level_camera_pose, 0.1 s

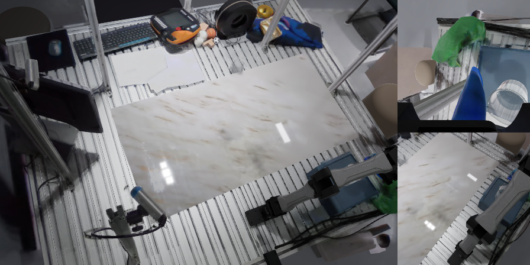R 904 1068 439, 55 83 11, -72 54 -44, 45. Camera 1399, 13 89 43, 99 -14 0
R726767360555583511428554456045

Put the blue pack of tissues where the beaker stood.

R713767376550584522436553444000
